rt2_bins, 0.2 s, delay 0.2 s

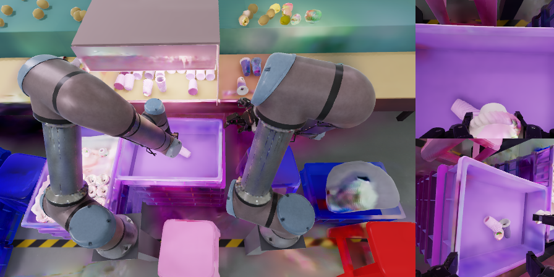R 458 -174 1, 8 63 -77, 0 77 63, 87. L 446 153 -94, 0 0 -100, 6 100 0, 56. Camera -150 -45 937, 51 -1 -86, -6 -100 -2

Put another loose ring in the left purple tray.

0 128 128 128 128 128 128 0 130 175 128 128 123 128 210
